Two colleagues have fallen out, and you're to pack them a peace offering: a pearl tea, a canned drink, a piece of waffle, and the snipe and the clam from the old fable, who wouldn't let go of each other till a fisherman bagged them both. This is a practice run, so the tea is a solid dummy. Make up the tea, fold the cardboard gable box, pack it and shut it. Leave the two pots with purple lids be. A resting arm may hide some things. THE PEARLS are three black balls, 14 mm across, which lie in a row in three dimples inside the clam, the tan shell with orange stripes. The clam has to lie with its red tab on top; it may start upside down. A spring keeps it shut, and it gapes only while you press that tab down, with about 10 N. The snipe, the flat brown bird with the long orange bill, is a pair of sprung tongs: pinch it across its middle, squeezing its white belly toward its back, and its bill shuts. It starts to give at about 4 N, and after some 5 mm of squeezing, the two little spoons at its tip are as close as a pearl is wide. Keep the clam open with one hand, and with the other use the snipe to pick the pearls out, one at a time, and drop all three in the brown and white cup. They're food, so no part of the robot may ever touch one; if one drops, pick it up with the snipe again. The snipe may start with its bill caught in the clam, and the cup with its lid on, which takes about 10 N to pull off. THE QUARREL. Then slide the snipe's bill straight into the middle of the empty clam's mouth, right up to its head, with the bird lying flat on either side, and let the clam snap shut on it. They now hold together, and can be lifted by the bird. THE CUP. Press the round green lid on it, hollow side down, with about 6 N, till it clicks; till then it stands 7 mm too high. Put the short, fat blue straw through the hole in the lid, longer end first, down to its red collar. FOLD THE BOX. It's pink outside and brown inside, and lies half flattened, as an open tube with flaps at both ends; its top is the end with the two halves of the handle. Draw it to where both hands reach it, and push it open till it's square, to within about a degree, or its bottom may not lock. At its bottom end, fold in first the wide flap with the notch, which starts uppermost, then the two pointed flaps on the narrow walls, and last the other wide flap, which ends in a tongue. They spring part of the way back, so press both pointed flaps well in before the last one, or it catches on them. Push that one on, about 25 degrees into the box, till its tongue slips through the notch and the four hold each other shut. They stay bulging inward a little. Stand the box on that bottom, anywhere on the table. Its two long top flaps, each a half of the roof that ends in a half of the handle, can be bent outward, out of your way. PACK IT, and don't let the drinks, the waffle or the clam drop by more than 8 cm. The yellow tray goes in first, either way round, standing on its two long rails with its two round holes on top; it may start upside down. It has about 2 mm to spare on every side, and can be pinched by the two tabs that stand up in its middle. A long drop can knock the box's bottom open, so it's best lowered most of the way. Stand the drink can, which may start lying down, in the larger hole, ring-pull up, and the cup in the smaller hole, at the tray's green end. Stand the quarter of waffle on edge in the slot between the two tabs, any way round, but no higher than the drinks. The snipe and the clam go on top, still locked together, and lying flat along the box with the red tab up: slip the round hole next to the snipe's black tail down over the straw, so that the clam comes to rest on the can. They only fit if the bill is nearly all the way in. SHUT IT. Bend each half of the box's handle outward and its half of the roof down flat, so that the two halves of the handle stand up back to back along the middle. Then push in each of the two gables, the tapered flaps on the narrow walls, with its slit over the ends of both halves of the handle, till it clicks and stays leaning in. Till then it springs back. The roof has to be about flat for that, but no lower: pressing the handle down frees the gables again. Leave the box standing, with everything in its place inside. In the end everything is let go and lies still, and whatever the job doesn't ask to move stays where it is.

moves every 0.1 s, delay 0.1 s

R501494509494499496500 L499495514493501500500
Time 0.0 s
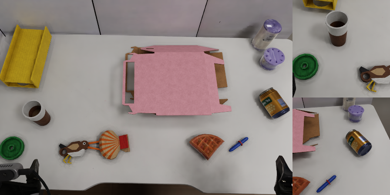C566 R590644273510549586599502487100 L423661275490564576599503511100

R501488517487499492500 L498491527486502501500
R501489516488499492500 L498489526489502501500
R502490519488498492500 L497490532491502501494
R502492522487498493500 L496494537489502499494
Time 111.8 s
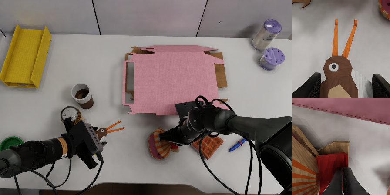C566 R530710300481598495597519516000 L468696302555573541556505417049

R502508501 L533517480496524499500
R502508501 L534517480496522499500
R502508501 L526511486498516498500
R502508501 L525507495500510497500
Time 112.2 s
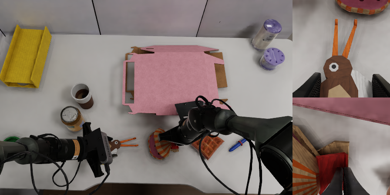C566 R530710300481598495597519516000 L478704294563576519530499405049

R502508501 L525503502501505496500
R502508501 L526502505502503496500
R502508501 L520499506502501496500
R502508501 L517499506502500497500
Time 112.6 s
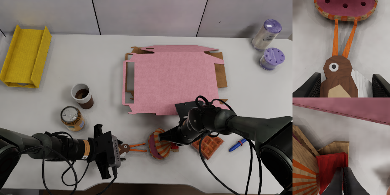C566 R530710300481598495597519516000 L484706292565575514524498403049

R502508501 L516498506501500497500
R502508501 L515498506501500497500
R502508501 L514498506501500497500
R502508501 L513498505501500497500
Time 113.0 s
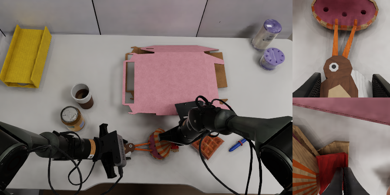C566 R530710300481598495597519516000 L488707293566574514523498403049

R502508501 L513498505502500497500
R502508501 L513497505502500496500
R502508501 L511497505502500497500
R502508501 L509496504501500497500
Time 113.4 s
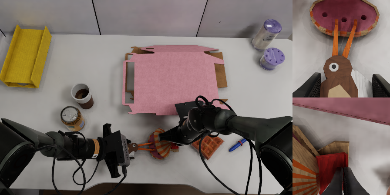C566 R530710300481598495597519516000 L491708294567573514523498403048

R502508501 L506496504
R502508501 L505496503
R502508501 L505496503
R502508501 L505495503
R502508501 L505495503
R502508501 L505495503
R502508501 L504495503
R502508501 L505495503
R502508501 L504496502
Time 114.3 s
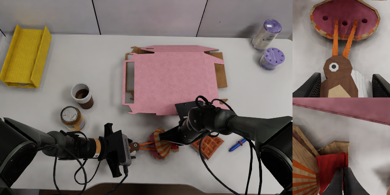C566 R530710300481598495597519516000 L492708294567573514523498403048

R502508501 L503496502
R502508501 L503497502
R502508501 L503497502
R502508501 L503497502
R502508501 L503497502
R502508501 L503497502
R502508501 L502497501
R502508501 L501498500
R502508501
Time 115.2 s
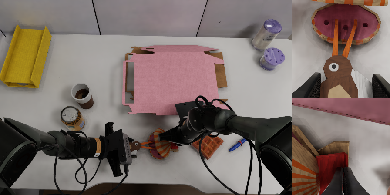C566 R530710300481598495597519516000 L493707295568572515523498403048

R502508501
R502508501 L506502500501500498500
R502508501 L510504501501501496500
R502508501 L510504501502501497500
R502508501 L509503503502501497500
R502508501 L509503502502501497500
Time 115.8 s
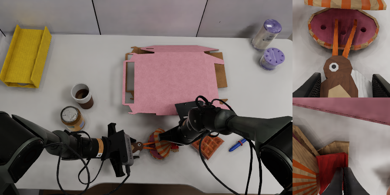C566 R530710300481598495597519516000 L495709295570569514522498403048

R502508501 L509504502502501497500
R502508501 L508503502502501497500
R502508501 L506504502
R502508501 L505506502
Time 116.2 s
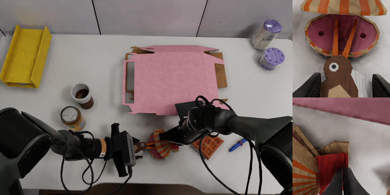C566 R530710300481598495597519516000 L498710295573567514521498402048

R502508501 L504506501501501499500
R502508501 L502504501
R502508501 L500502501
R502508501 L499502500
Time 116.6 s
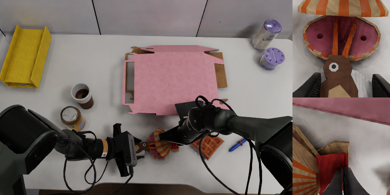C566 R530710300481598495597519516000 L499711295574566514520498402048

R502508501 L499502501
R502508501
R502508501 L499502500
R502508501
R502508501
R502508501 L499502501
R502508501 L499502501
R502508501
R502508501
R502508501
R502508501
R502508501
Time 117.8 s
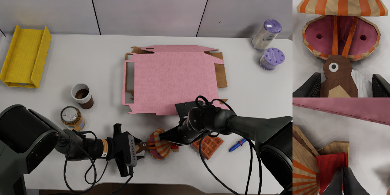C566 R530710300481598495597519516000 L499711295574566514520499402048

R502508501
R502508501
R502508501
R502504501
R501500500
R500497500
R499494500
R498490499
R496488499
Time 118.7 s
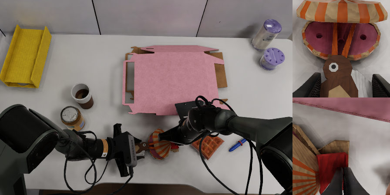C566 R530710300481598496597519516000 L499711295574566514520499402048

R497473499
R498459499
R500468499
R502480500
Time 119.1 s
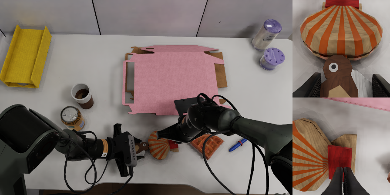C566 R528702300481598496597519516000 L499711295574566514520499402048

R501491501
R501494502
R500493503
R500494503
R500494503
R500494503
R500494503
R500494503
R500495502
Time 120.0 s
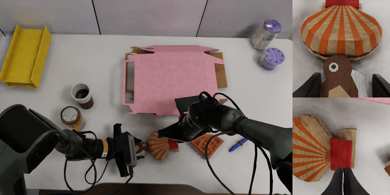C566 R528699300482598495597518517000 L499711295574566514519499402048

R500496501
R500498501
hold
hold
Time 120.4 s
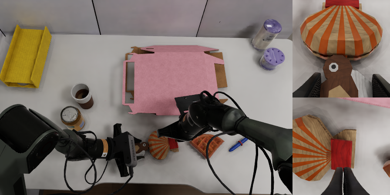C566 R528698300482598496597518517000 L499711295574566514519499402048

hold
R503488502504495505514 L500500500500500500485
R506476505509491510514 L500500499500500500485
R509468505513487512525 L493490498500500500491
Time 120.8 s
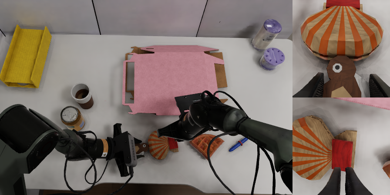C566 R528697301481598497597519518004 L499711295574566514520499402043

R511467504515487513516 L486481496500500500494
R511468505517487512522 L487463500504500497494
R511469505518487511515 L493448503509501494494
R510474505518489509521 L497446510512500492504
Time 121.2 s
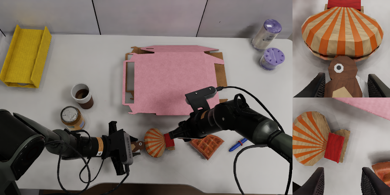C566 R533684302467594509588528538039 L496705296574565517521501402040

R510478504517491507514 L496450515513498491500
R509481504515492506507 L495457517512497492500
R509482503515493505515 L488466522509494494500
R509483503515494504514 L482472526507493495500
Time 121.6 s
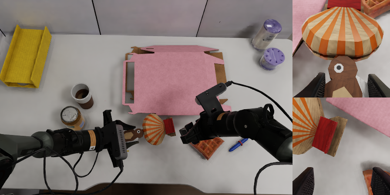C566 R536677302458588521581526553059 L495691303578557528525512404040

R509484503515495504507 L478476530506491496500
R507490503511497503500 L485480522505494497500
R507490503511497502514 L484482522505494497500
R508488503512497501514 L480483525504493497500
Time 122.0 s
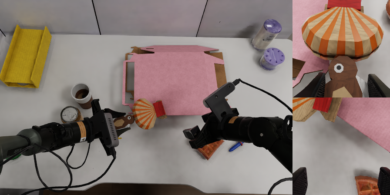C566 R538672302453583530576521561069 L488687311575554537535515408040

R510486503515496501507 L474483530504491497500
R507490503511498501500 L482483523504493497500
R508491502512498501514 L481484522504493498500
R509489502513498501514 L478485523504493498500
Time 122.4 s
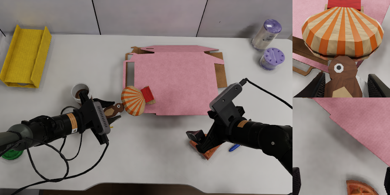C566 R541668302451578538572512568086 L480685320571553546545517412040

R511487502515497500507 L472485528504491498500
R507491503511498500500 L479487521503493498500
R504496503507500500500 L478488520503493498500
R502500503503501501500 L474489520502492499500
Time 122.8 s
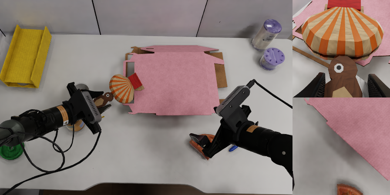C566 R543664302449573546569503572096 L471683328566552555554518418040

R502501503 L468490524502491499500
R502500503 L477491518502494499500
R502501503 L475493514502493499500
R501501502 L470495513501492500500
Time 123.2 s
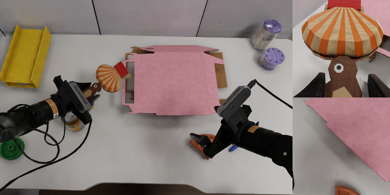C566 R544664303449572547569502573096 L462681335560551562562519424040

R501501502 L463495514500491500500
R501501502 L473495511500494500500
R501501502 L473496510500494499500
R501501502 L469498510500492499500
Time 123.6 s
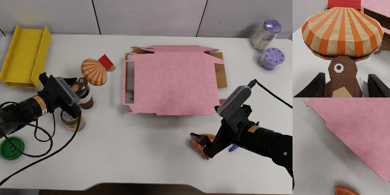C566 R544664303449572547569502573096 L451681339553552567569519431040

R501501502 L462498512500491500500
R501501502 L473496509501493499500
R501501502 L472497508500494499500
L468500508499493499500
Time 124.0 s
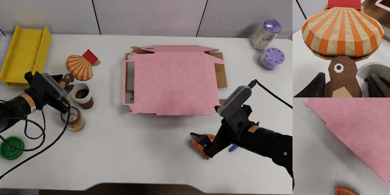C566 R544664303448571547569502572096 L440681342546553571576518438040

L461501509499491499500
L473499507500493499500
L474504505499494499500
L470510504497493498500
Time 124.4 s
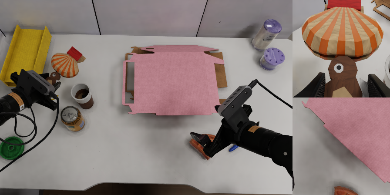C566 R544664303449571548570502572096 L429683344538555574582517445040

L464514504495491498500
L474509503497494498500
L487517499495497497500
L496527495492499495500
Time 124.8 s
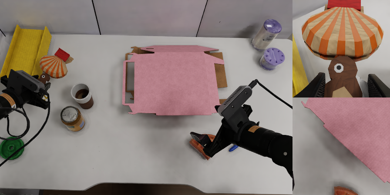C566 R544664303449571548570502572096 L419688345533558574587512452040

L500536493490500494500
L500525495493500495500
L502521496495501497500
L502519497497501497500
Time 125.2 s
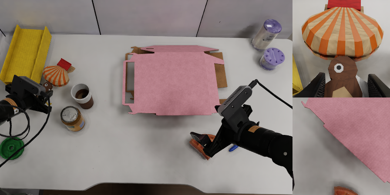C566 R544664303449571548570502572096 L419699343535564568588503453040

L503520497497501497500
L503518498
L503510500500501498500
L502507502
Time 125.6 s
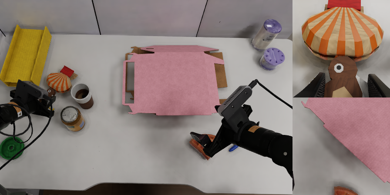C566 R544664303449571548570502572096 L419707341536567564588498453040

L503504503
L502503504503501499500
L502502504504501500500
L502502504504501499500
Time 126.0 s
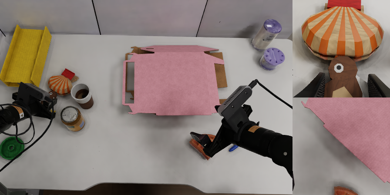C566 R544664303449571548570502572096 L419710340536568563588496453040

L503503503503501499500
L503502503503501499500
L503501502
L502500501
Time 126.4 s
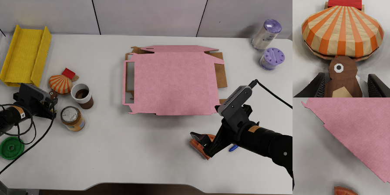C566 R544664303449571548570502572096 L419711341537567565588497453040

L502500500
L502500500
L502500500
L502500500
L502500500
L502500500
L502500500
L503500500
L502500500
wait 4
L502500499500501500531
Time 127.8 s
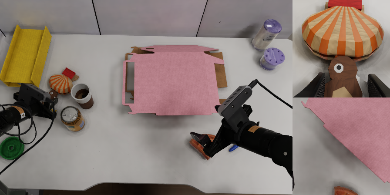C566 R544664303449571548570502572096 L419712342537566566588498453040

L501500499500501500531
L494487487500501500520
L488473474
L486462470502499504508
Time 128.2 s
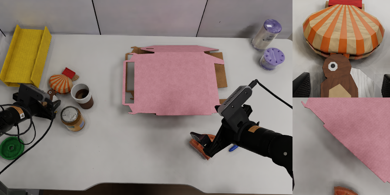C566 R544664303449571548570502572096 L419712341537566566588498453070

L489459471504497508508
L480470480503494514507
L469483485499491519500
L459494487496490522500
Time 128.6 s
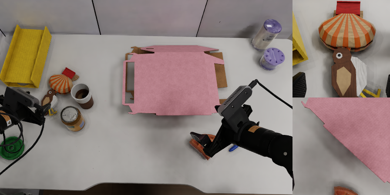C566 R544664303449571548570502572096 L412699333529566569589508455079

L455498486494488523500
L454499482492488523500
L454499480490488522500
L455500476488488521500
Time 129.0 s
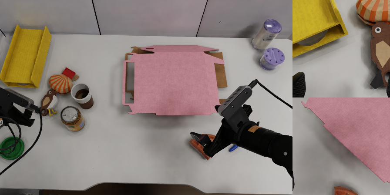C566 R544664303449571548570502572096 L399698330504574568589528464080

L456500474487488520500
L462498477489490518500
L469497480491491515500
L474496483492492513506
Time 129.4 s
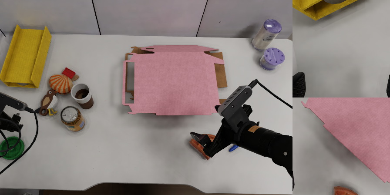C566 R544664303449571548570502572096 L386699324482580557586541469080

L477496484493493512506
L482497476488493510500
L485497468484494509500
L493497467484495504500
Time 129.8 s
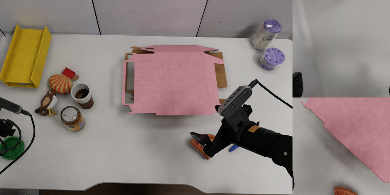C566 R544664303449571548570502572096 L379699317469583546583548471085

L500497470485498499500
L507497474486500495500
L510497476487501493500
L516498471485501490505
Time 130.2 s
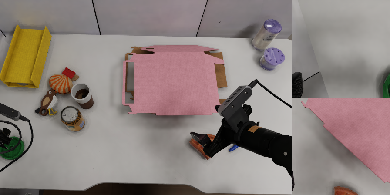C566 R544664303449571548570502572096 L379699308468589531584542465085

L519499468483501489505
L517499474487501491500
L517498478489501491500
L517497482491501491500
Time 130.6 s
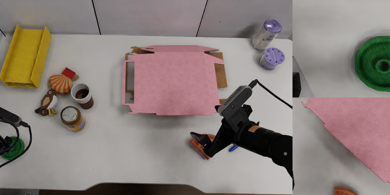C566 R544664303449571548570502572096 L384699300478596517586527458089

L517497483491501491500
L515497485492501492500
L511497489495501495500
L508499494496501495507
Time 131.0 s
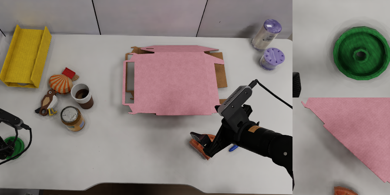C566 R544664303449571548570502572096 L388699296486599508588516455089

L506502498495501494507
L506504499494501493500
L506507499494501492500
L507508498494501492500
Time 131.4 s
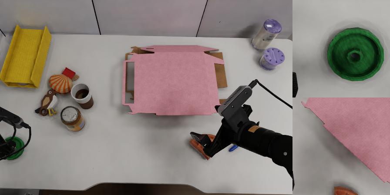C566 R544664303449571548570502572096 L390700296491600505588510453096

L506506497494501493500
L505503496496501496500
L504500496497501497500
L503500496
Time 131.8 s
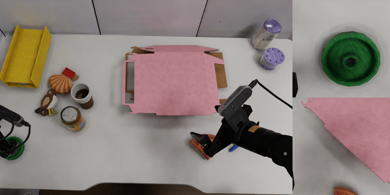C566 R544664303449571548570502572096 L390702297496600501588504452096

L503500496
L503500495
L503499495
L503499495
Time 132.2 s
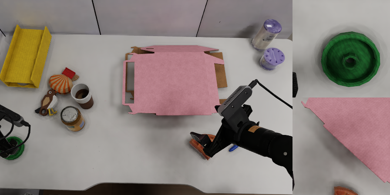C566 R544664303449571548570502572096 L390702297497600501587503451096

L503499495
L503499496
L503499496
L503499496
L502499497
L502499497
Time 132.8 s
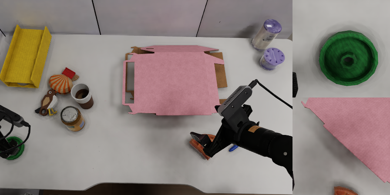C566 R544664303449571548570502572096 L391702297498600500587502451096

L502499497
L502499497
L502499497
L501499498
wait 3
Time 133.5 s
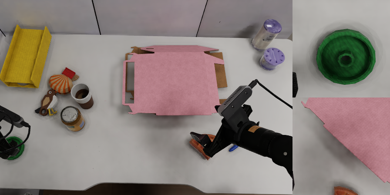C566 R544664303449571548570502572096 L391702296498600499587501451096

hold
L500510500
L500519500
L500525500
L501526499
L501522498
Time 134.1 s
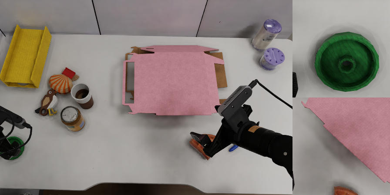C566 R544664303449571548570502572096 L391706296499600499587501451096

L502515498
L502513498
L502513498
L502514498
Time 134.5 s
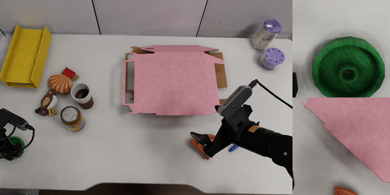C566 R544664303449571548570502572096 L391711296498600499587501452096

L502513497
L502513497
L502512497
L502510497
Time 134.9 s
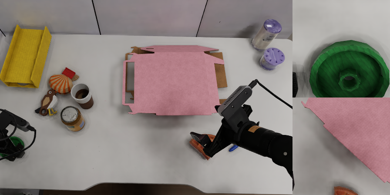C566 R544664303449571548570502572096 L391713296498600499587501451096

L503507497
L503505497
L503504497
L503504497
